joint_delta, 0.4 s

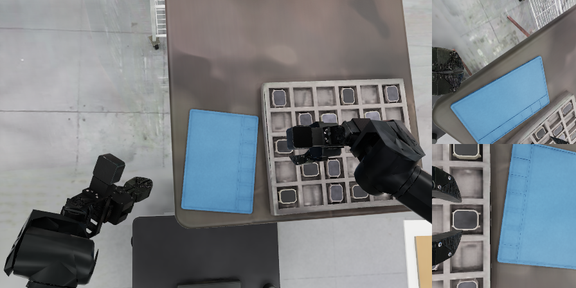R joints -34 -39 66 -91 14 39 56, 383 -156 -92, 0 22 -98, 100 5 1, 44. L joints 19 34 -4 -107 18 49 -35, 294 228 -84, 28 -52 -81, -56 -77 30, 0. Camera 281 190 843, 12 -15 -98, -2 -99 14

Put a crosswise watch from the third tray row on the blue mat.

R492531508555503481492499
